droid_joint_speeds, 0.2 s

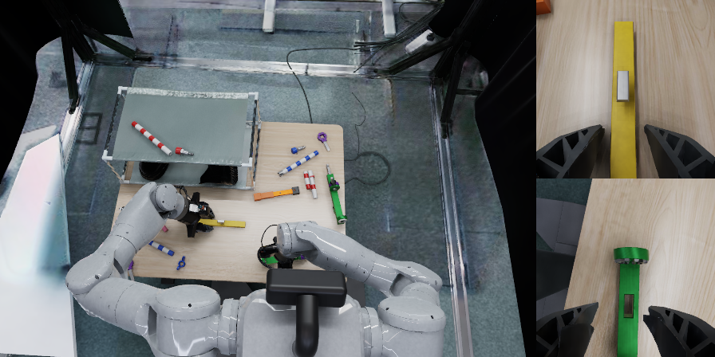R joints -66 -66 23 -112 -48 58 84, 224 30 71, -3 18 -98, 98 20 1, 44. L joints 63 -30 -33 -76 -8 -5 -57, 342 266 15, 0 -50 -87, -100 1 -1, 34. Camera -23 53 1304, 38 2 -92, 5 -100 0

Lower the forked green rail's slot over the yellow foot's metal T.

[-0.05, -0.11, 0.01, 0.18, 0.02, -0.07, -0.13, 0.45, 0.00, 0.00, 0.00, 0.00, 0.00, 0.00, 0.00, 0.56]
